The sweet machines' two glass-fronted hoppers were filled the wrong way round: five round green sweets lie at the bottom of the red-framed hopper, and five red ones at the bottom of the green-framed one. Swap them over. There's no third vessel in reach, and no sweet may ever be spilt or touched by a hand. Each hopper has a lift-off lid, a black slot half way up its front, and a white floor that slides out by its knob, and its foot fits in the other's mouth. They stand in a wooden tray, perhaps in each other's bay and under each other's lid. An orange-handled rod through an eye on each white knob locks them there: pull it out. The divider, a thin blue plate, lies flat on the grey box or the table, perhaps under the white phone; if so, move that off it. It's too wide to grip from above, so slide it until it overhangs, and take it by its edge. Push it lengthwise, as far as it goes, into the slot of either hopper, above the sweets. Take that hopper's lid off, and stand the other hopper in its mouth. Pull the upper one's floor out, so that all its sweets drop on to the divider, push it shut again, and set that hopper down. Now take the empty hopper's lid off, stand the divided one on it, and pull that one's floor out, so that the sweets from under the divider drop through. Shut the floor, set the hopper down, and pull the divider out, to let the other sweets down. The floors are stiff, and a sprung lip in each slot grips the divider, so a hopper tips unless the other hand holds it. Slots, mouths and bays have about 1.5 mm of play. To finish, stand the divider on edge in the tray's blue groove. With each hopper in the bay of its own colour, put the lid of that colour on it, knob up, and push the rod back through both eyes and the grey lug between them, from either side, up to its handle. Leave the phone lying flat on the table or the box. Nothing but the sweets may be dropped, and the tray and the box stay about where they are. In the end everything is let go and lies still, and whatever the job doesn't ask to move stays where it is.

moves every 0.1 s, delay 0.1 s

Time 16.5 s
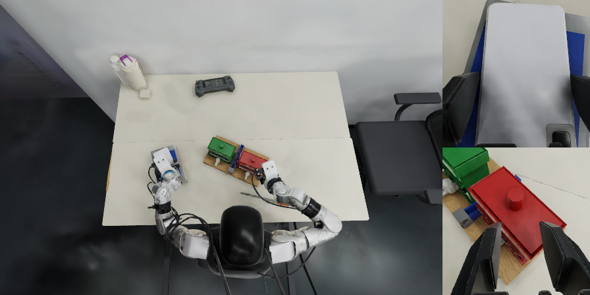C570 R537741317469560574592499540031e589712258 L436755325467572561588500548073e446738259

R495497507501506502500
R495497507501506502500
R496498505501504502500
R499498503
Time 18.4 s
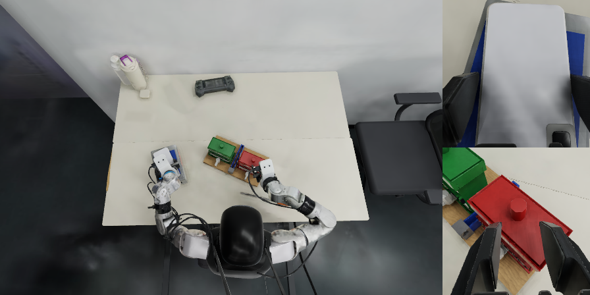C570 R535741319473559576594500533031e587716261 L436755325467572561588500548072e446738259

R500498501
hold
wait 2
R496504506 L497490499
R493509512 L496480498
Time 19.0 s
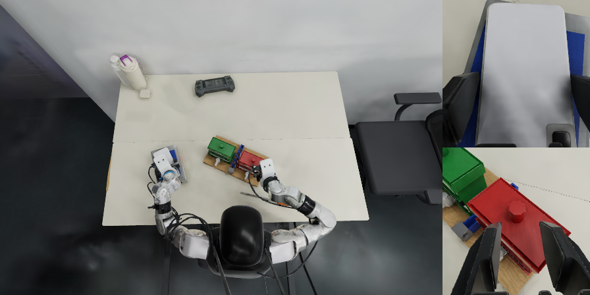C570 R535740320473558577594501533031e587716262 L436755325467572561588500548072e446738259

R494512513 L485480490500502500490
R497512511 L471481484502502500490
R497510510 L462484478503502501490
R498506507 L474485487504501500490
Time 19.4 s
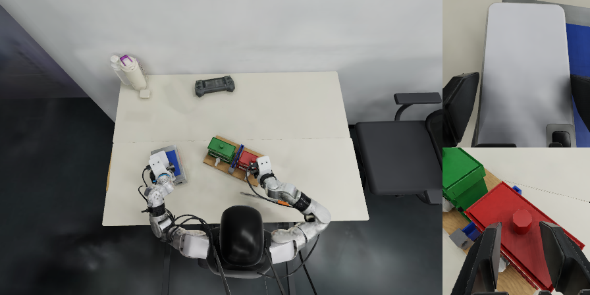C570 R533744324472558577595502532031e584719265 L432752320471575559590501543073e442735256

R499505506 L475486485505502502490
R498504506 L473487480505503502490e486483469
R497504507 L466487473504503504490e484478461
R499504505 L475482486506501503490
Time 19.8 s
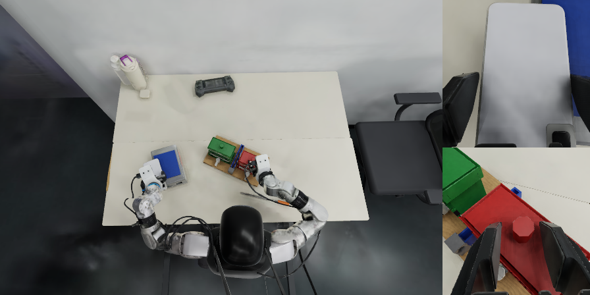C570 R532746326473558577595502532031e583721266 L424754310476577559592500538073e438732246

R500502502e497507500 L480489488507503502490
Re498506499 L480496483507505503490
L475503474506506505490
L481495487507504505490
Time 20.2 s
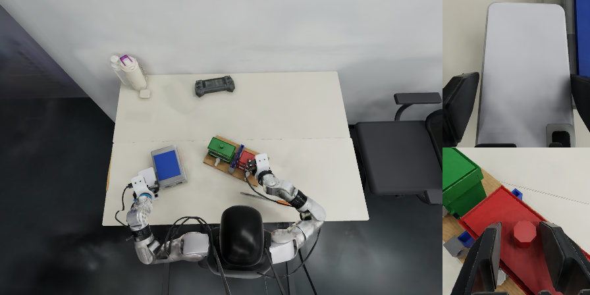C570 R532746327472558577595502533031e582722266 L418757301482578560594497533073e436728235

R500500500500500500468 L485501499507505506490
R500500500500500500468 L488512503507506505490
R500501500500500500482 L487525498504506505490
R499501499500499500485 L487527501503505505490
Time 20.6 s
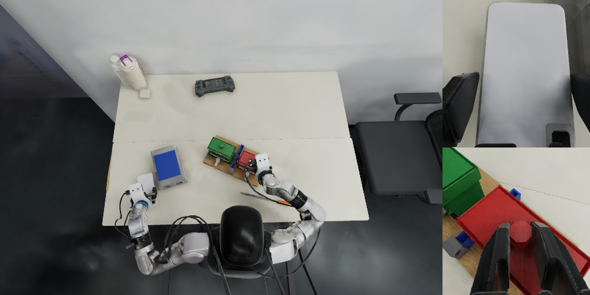C570 R532746327473558577595501532016e582722266 L416763297486575564596495526073e437727228

R499501499500499500485 L489525507504504506490
R499501499500499500485 L490521507503502506490
L491516505503501505490
R501490499 L491504505503501505490
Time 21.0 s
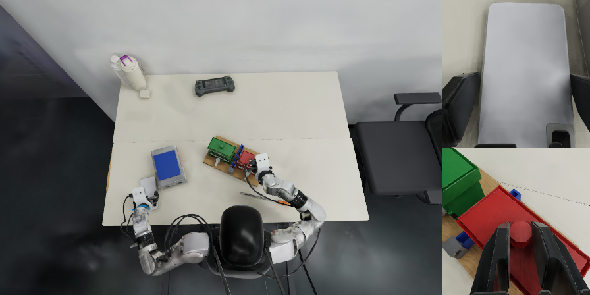C570 R532746327473558577595501532016e582722266 L415774297488574566597496522073e439730227

R503480499 L492501502501500504490
R512472498e507487497 L494500499499499503514
R520470496e512484491 L495500498499499502509
R521474496 L495500498499499502507
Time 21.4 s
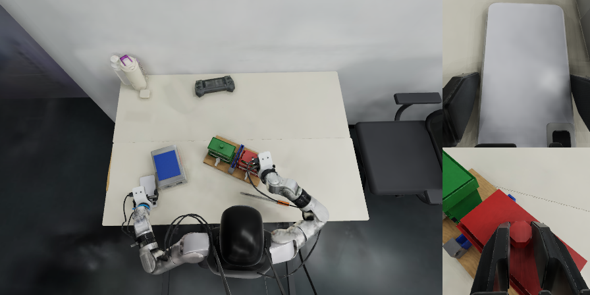C570 R536740327474558577595500532016e584719266 L414775298488572568598497521075e439731228

R525482494 L494498499
R530491492 L493498499500499503500
R537493492 L493498499500499503500
R521491496 L493498499500499503500
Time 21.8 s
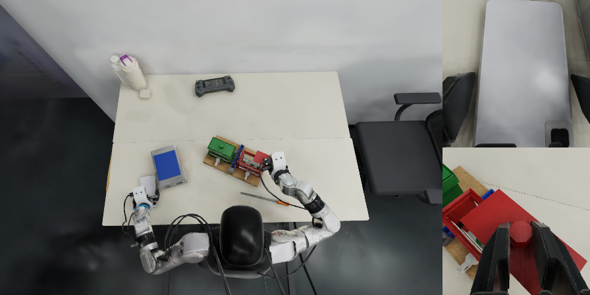C570 R547736324474560575595501532016e589713258 L414775298488572568598497521079e440731228

R520497499503499502490e505500483 L494489497
R524508498e505506480 L495480496
R535515497 L496471497501501503500
R524505501504500499490 L494473503503501504500
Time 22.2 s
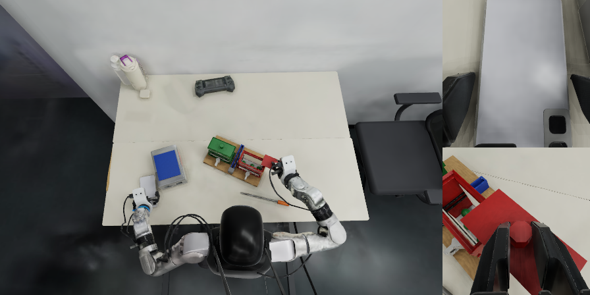C570 R556740321471561574594504533016e592712250 L415774296489574566598496521079e439730226

R519507505505500499490 L501473496504505504489
R518518504503500500490 L508472488504508503489
R524530502 L513467483506511503493
R518520502 L508472494507508503500
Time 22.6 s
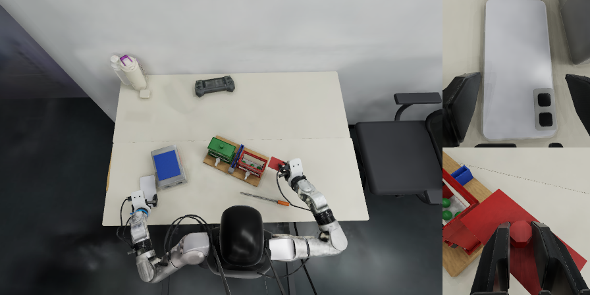C570 R563746321471559576594504533016e592714245 L417767291493574567599496515070e439726221

R513522503 L515473501507508504489
R511527503 L523473504506509504489
R513535503 L531472501506511503494
R511534504 L533474507506510503490
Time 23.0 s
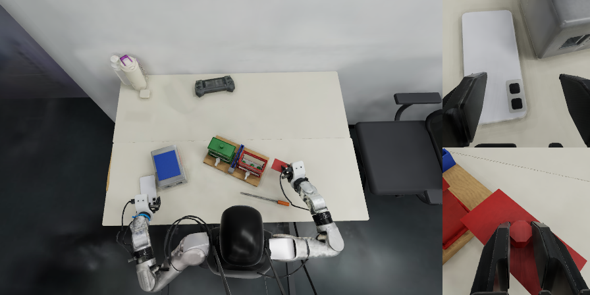C570 R568756321472558576595504532016e591719243 L425760289501570572600495504059e441723215

R508532504 L533477512505510503491
R506529504 L534480515504509503495
R505525502 L533483516504508503492
R504521501 L533484519504507503492
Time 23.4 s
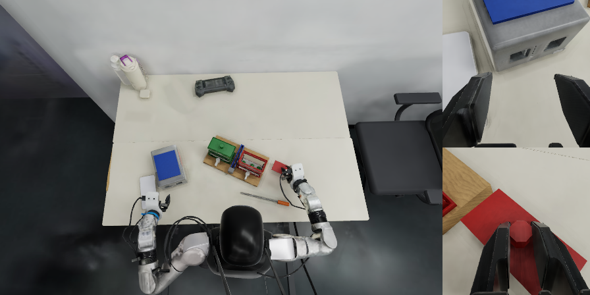C570 R570767323472558576595504532016e589725244 L439754292511567574599494491049e441722215

R502518501 L533486520504507503500
R501515501 L533488521503507502493
R500513500 L532490521502506502494
R500512500 L531490522502506502500
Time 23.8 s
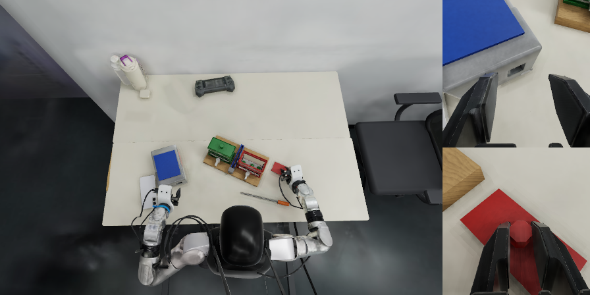C570 R571773323473558576595503532016e587729245 L452750299517564575598496481040e438724221

R499507500 L531492522501505501500
R499506498 L530493523501504501500
R499506496 L529494524501504501500
R499506496498499500520 L527495525501503501500
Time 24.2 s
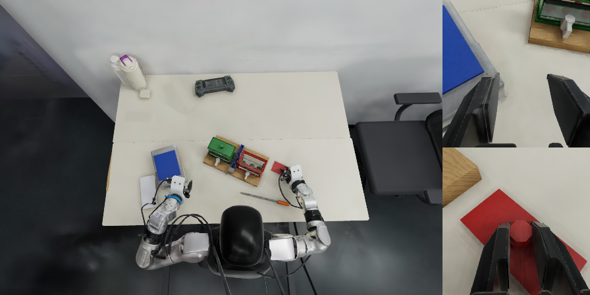C570 R571774324472557578595502532016e586730246 L465746307523562575596497472038e435725234

R499506496498500500520 L526494527501503500500
R499505497499500500515 L526495527501502500500
R500505496 L525496528501502500500
R500505496 L524497528500502501500
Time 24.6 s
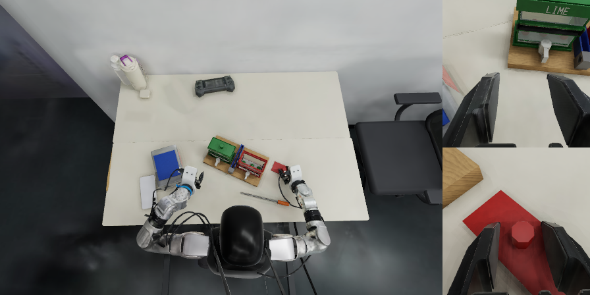C570 R571774324472556578595503532034e586730246 L477743315529560574594498465038e435724249

R500505496 L523497529500501501500
R502501490 L523498529500501501500
R504497486 L519497528501501502500
R504495484 L514496526
